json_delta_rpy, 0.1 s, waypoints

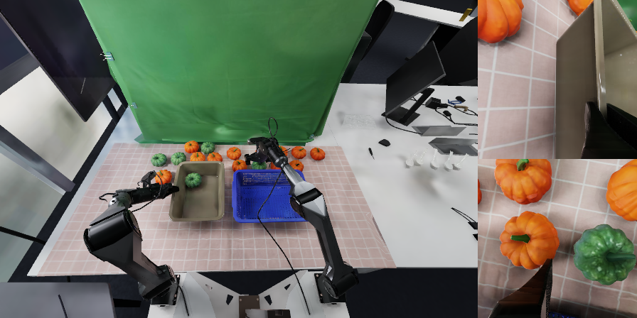R 528 -62 86, 35 11 -93, 20 -98 -4, 97. L 361 325 89, 53 -58 -62, 4 -72 69, 11. Camera -68 57 852, 62 -3 -78, -1 -100 3

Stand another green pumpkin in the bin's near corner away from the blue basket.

{"right": {"position": {"x": 7.1, "y": -16.4, "z": -28.8}, "rotation": {"roll": -0.3, "pitch": -0.1, "yaw": 0.0}, "grip": 0.98}, "left": {"position": {"x": 0.3, "y": 0.1, "z": 0.0}, "rotation": {"roll": 0.3, "pitch": 0.0, "yaw": 0.3}, "grip": 0.05}}
